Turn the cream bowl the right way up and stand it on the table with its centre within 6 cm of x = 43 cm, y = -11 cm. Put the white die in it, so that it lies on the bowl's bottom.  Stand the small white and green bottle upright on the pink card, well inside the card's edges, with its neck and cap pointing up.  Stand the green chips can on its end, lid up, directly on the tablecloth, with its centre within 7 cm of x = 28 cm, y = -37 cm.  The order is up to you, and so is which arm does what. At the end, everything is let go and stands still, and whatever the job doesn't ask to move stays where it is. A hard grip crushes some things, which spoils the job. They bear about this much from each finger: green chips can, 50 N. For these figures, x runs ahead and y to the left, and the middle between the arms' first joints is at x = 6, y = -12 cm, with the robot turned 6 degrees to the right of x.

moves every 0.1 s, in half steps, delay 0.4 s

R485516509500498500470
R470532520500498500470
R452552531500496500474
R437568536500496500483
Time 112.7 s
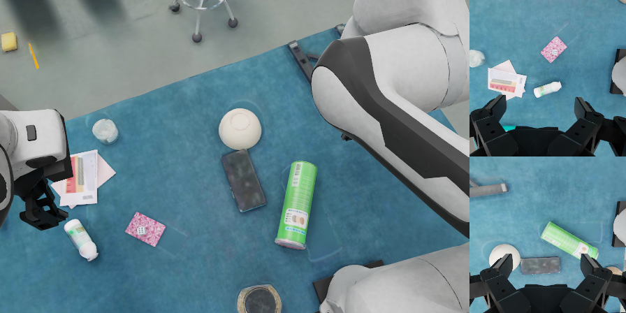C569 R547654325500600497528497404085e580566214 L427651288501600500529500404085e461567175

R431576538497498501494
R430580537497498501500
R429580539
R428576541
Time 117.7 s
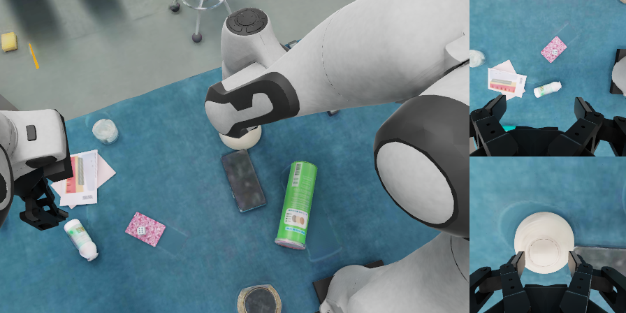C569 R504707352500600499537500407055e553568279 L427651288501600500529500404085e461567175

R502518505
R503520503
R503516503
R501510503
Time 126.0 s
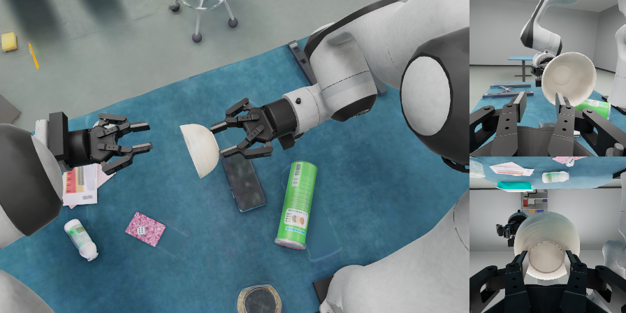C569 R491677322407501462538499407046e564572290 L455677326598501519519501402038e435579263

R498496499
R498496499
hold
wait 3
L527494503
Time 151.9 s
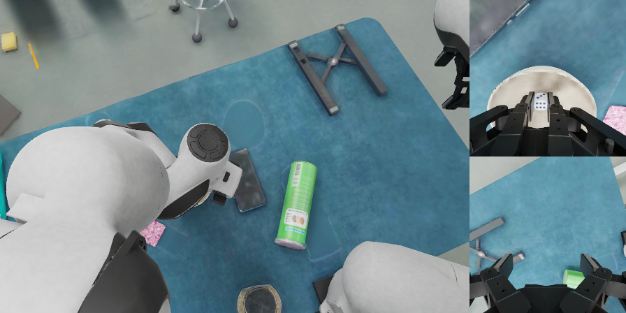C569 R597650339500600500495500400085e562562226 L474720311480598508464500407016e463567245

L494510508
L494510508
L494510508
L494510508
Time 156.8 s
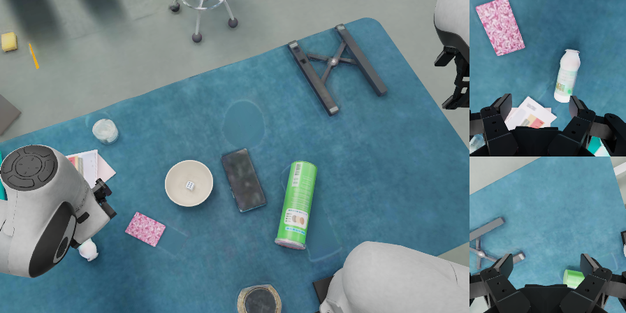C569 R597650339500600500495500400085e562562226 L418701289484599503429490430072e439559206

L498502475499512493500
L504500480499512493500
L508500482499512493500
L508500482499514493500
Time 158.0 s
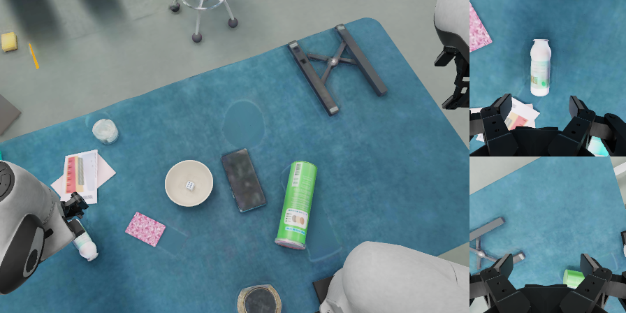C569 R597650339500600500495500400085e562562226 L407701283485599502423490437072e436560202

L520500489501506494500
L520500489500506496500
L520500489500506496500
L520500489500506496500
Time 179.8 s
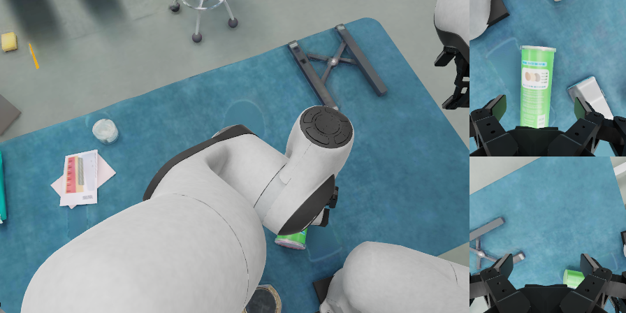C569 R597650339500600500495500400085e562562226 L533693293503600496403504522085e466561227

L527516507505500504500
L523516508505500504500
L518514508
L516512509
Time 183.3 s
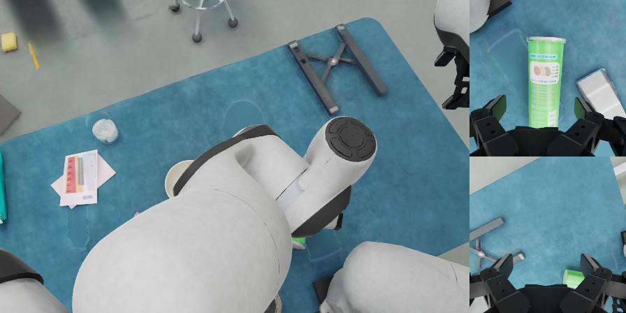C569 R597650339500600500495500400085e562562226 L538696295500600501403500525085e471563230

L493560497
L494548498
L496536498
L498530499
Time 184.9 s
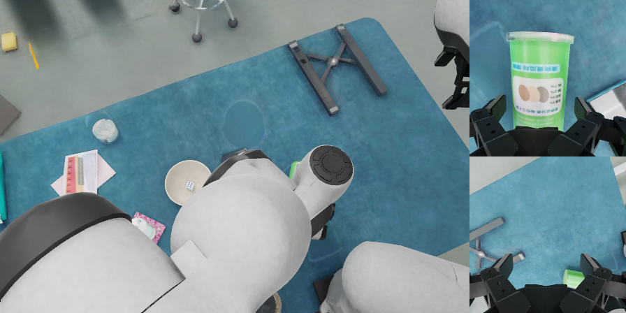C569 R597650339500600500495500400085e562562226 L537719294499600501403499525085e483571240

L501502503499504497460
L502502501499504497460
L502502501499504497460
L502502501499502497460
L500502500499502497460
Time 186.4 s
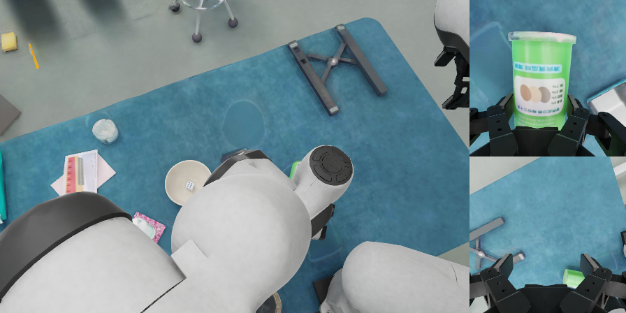C569 R597650339500600500495500400085e562562226 L537719294499600501404499527062e482571240

L508386501452484495490
L504402495449482493490
L507416490446482494490
L509428489446482494490
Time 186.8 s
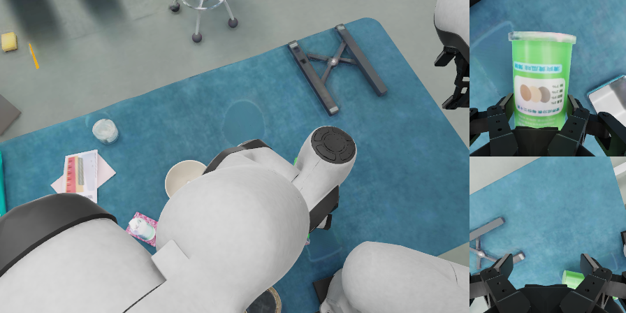C569 R597650339500600500495500400085e562562226 L539712296501600493403503523062e480569240

L513432490446484494490
L518440495444484493490
L519444497444484493490
L520448500444482493490
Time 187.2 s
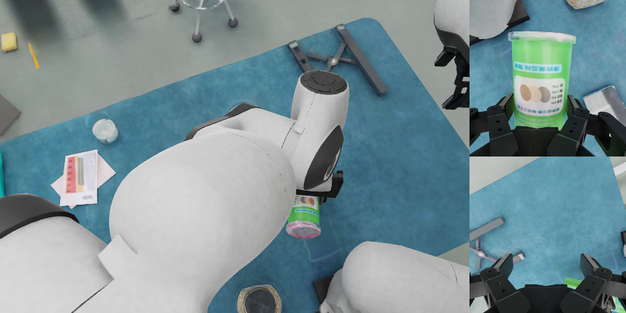C569 R597650339500600500495500400085e562562226 L539698297507595470401511511062e475568241

L521452502444482493490
L520454504443482495490
L520456504441482494490
L520460504441482496490
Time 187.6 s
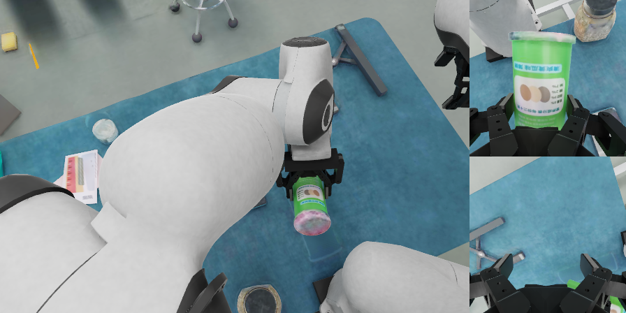C569 R597650339500600500495500400085e562562226 L540690296515584448401516498062e475571247

L520462504442482497490
L520464504442482499490
L520464504442482499490
L519464506440484498490
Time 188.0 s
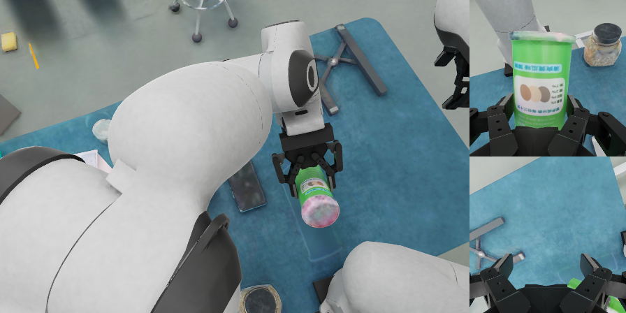C569 R597650339500600500495500400085e562562226 L542686297525567430403520484062e475577256

L519466506440484498490
L518468508440484498490
L518468508441486496490
L517476507441486496490
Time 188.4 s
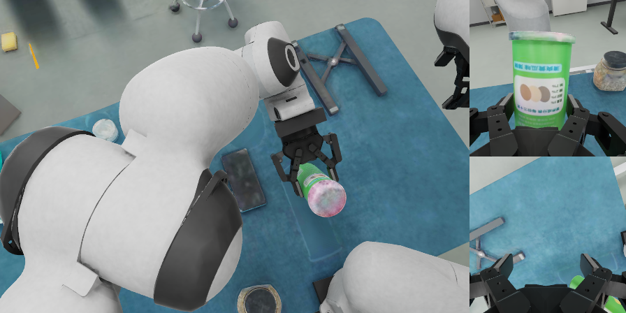C569 R597650339500600500495500400085e562562226 L544684298536546419407517469062e475585266

L514482508442488497490
L508490506455494498490
L506490502470500500490
L504488502478504499490
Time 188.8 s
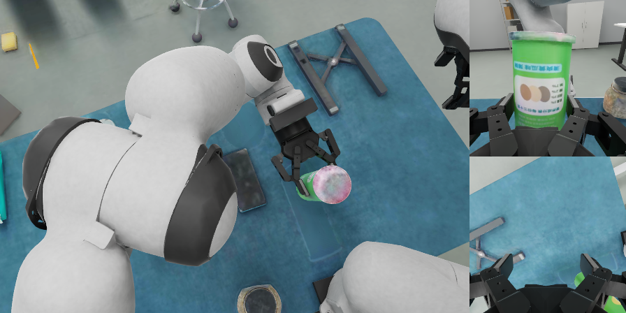C569 R597650339500600500495500400085e562562226 L546684299546522414411511455062e474594274

L504482500484506502490e494522513
L504480500486506503490
L503482499486506503490
L498482499488506503490
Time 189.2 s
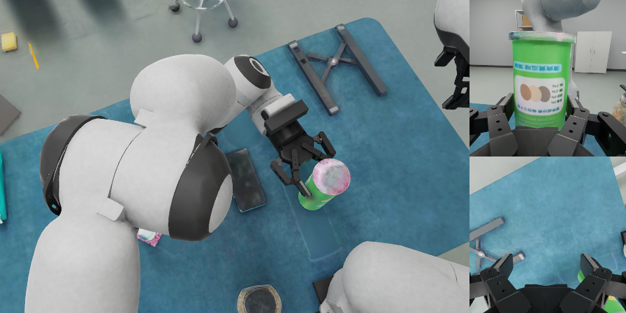C569 R597650339500600500495500400085e562562226 L547687300553506415415505448062e473603280

L496480498489506504490
L496476498489506504490
L497472497492506503490
L499472497492506503490
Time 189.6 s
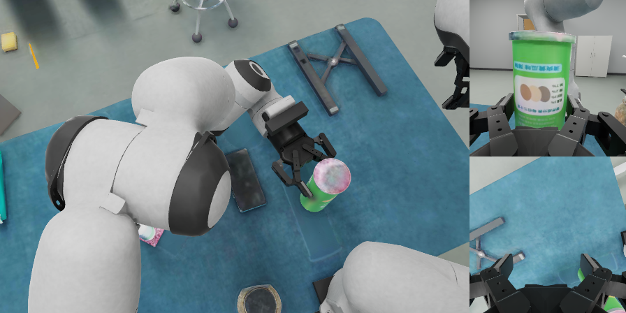C569 R597650339500600500495500400085e562562226 L548689301553503415415504447062e473605281

L500472496492506503490
L500472496492506503490
L498472495491506505490
L497472497491506505490
L497472497491506505490
L497472497491506505490
L498472495491506505490
L498472495492506503490
L498474495492506503490
L495476496493506501490
L495478496493506501490
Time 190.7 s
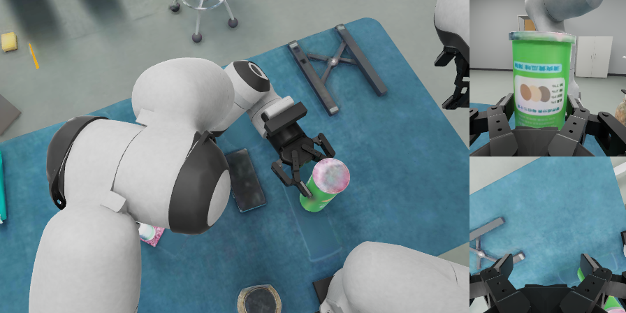C569 R597650339500600500495500400085e562562226 L548689301553503415415503447062e472606282

L495478496493506501490
L495478496493506501490
L495478496493506501490
L495480496492506503490
L496480494492506503490
L497484497495504502490
L497488497495504502490
L497488497
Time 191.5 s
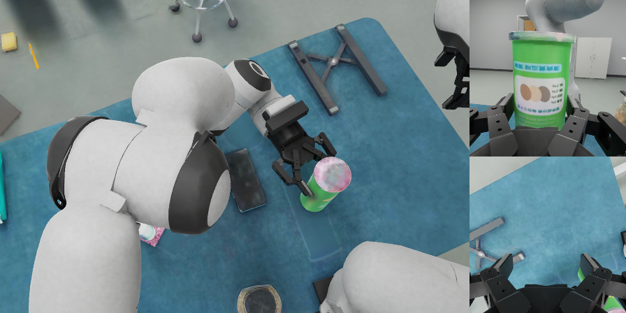C569 R597650339500600500495500400085e562562226 L548688301553502415415503447062e472606282

L497488497
L497488497
L497490497
L496492498
L498496499
hold
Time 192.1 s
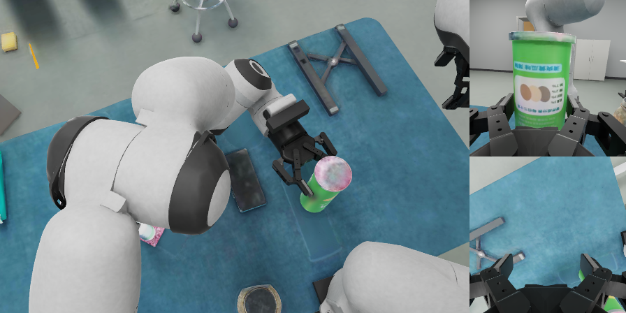C569 R597650339500600500495500400085e562562226 L548687301552501415415501448062e472606282

hold
hold
hold
hold
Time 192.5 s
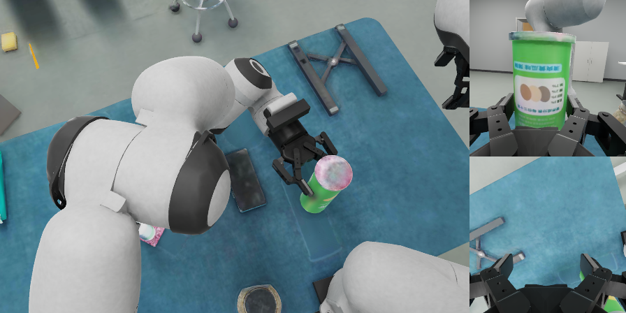C569 R597650339500600500495500400085e562562226 L548686301551500414414500449062e472606282

hold
L498516499
L496528498
L496536498
L498538499
L497536501
L499532502
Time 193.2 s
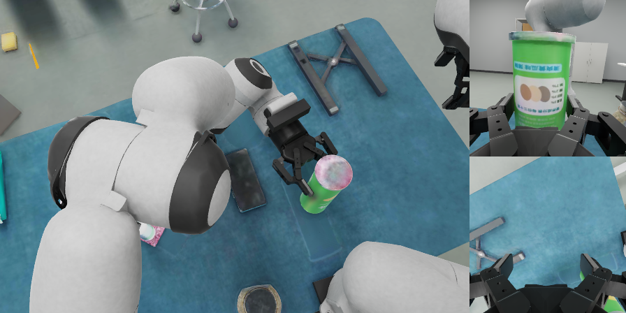C569 R597650339500600500495500400085e562562226 L548686301551500414414500449062e472607282

L499530502507500499490
L499524502507500499490
L499524502508500497490
L500526500508500497490
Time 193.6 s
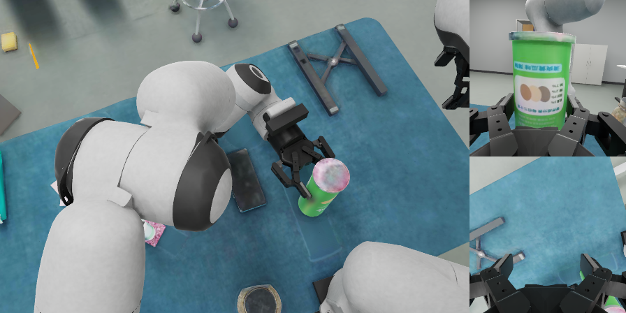C569 R597650339500600500495500400085e562562226 L548691300551498414414498449062e473610283

L500526500508500497490
L498524499508500497490
L500520500508500497490
L500516500508500497490
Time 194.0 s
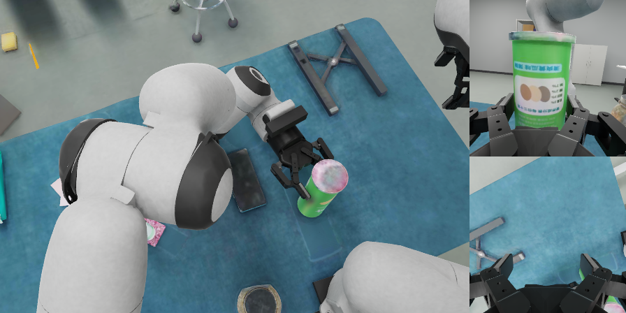C569 R597650339500600500495500400085e562562226 L548693300551498414414498449062e473612284

L500512500510500498490
L500512500510500498490
L498512499510500498490
L499512497508500497490
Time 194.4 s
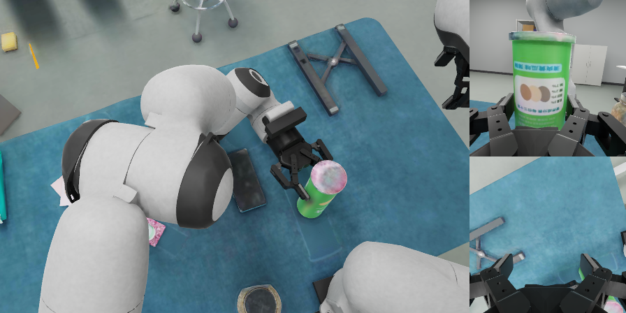C569 R597650339500600500495500400085e562562226 L548694300551498414414498449062e473614284

L499512497508500497490
L499512497508500497490
L499512497508500497490
L499512497508500497490
L501510498507500499490
L501510498
L503506499
L503504499
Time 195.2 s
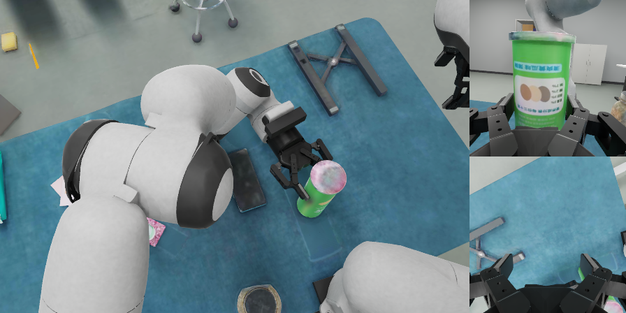C569 R597650339500600500495500400085e562562226 L548695301551498414414499449062e473614284

L503504499
L503504499
L503504499
L502504496
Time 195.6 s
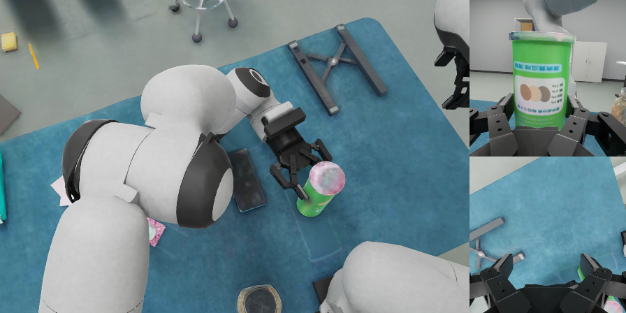C569 R597650339500600500495500400085e562562226 L547695301551499414414500449062e473614284

L502502496
L502500496
L502500496
L502500496
L502500496
L502502496
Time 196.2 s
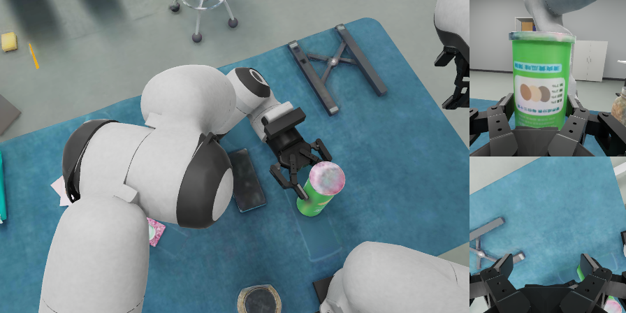C569 R597650339500600500495500400085e562562226 L548696301551500414414501449062e473614284

L502504496
L500504496500500500523
L499504497500500500523
L499504497500500500523
L498502499499500502515
L498502499499500502506
L498502499
L498502499
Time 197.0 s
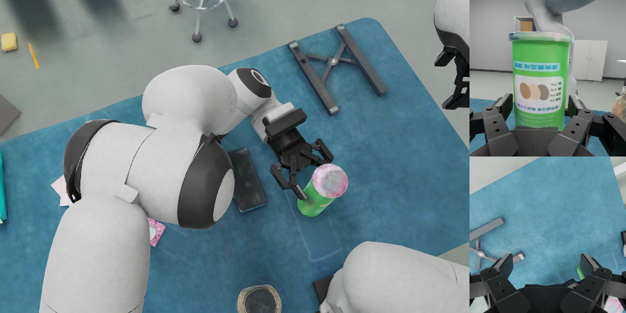C569 R597650339500600500495500400085e562562226 L548696301551500414414501449074e473614284

L498502499
L498502499
L498502499
L498502499
L498502499
L487502516
L478502532
L465500557
L455498579
L455494579
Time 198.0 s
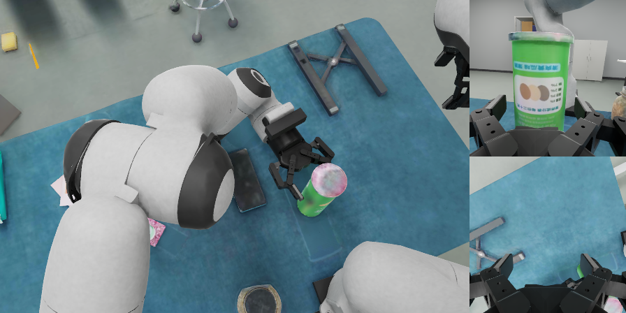C569 R597650339500600500495500400085e562562226 L548696301551500414414501449085e473614284

L458474578506502502500
L461454570516502509500
L470432555524504515500
L479414539529504519500
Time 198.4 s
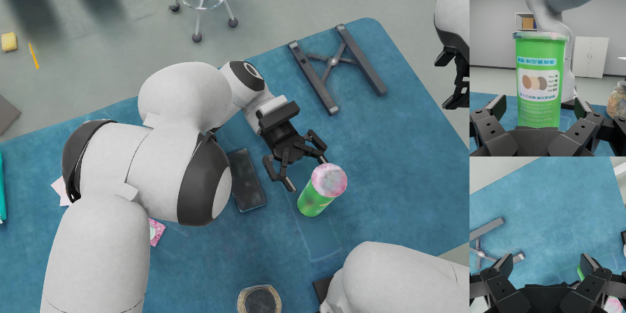C569 R597650339500600500495500400085e562562226 L544697307551503414414500449085e472615285

L487416525527502518500
L492432514523500517500
L497460501514498513500
L497486492508498508500
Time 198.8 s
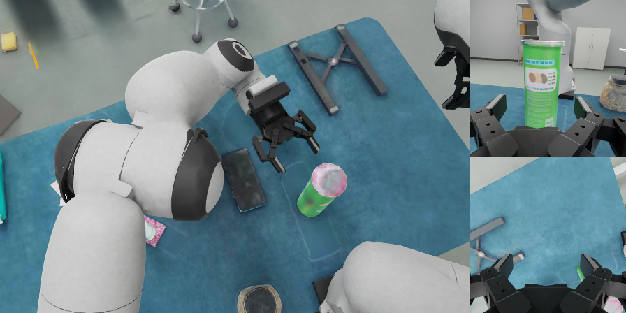C569 R597650339500600500495500400085e562562226 L538693317551512415414501449085e470615286

L498502490502498505500
L498506490
L499504493
L500502496
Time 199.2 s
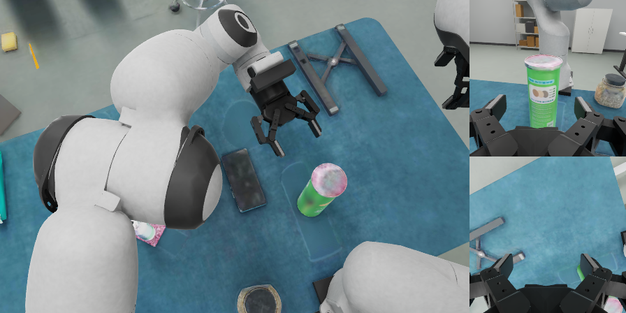C569 R597650339500600500495500400085e562562226 L537682320548525416413502450085e470605282

hold
hold
hold
hold
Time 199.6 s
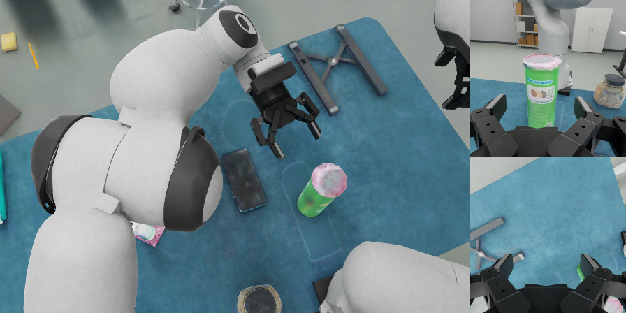C569 R597650339500600500495500400085e562562226 L537683319548525416413501450085e470604281

hold
L499496497
L498496499
hold
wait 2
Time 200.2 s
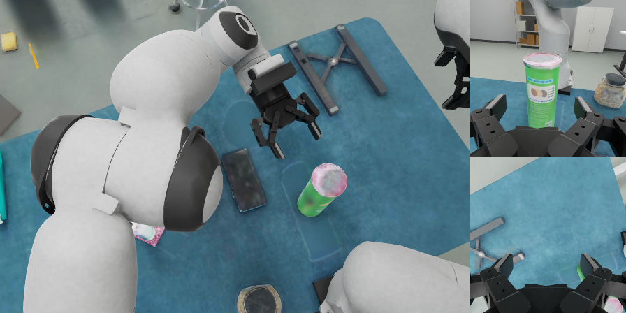C569 R597650339500600500495500400085e562562226 L537683319549526417413501450085e470604281

hold
hold
hold
hold
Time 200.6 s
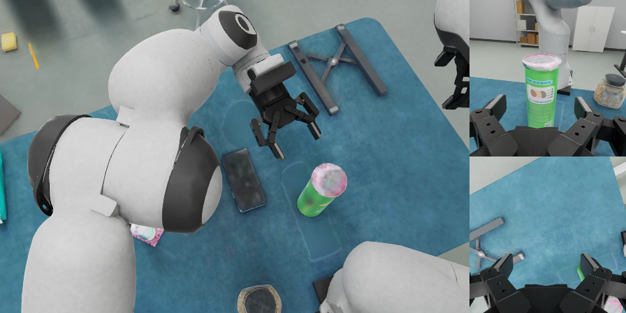C569 R597650339500600500495500400085e562562226 L537683319549526417414501450085e470603281

done
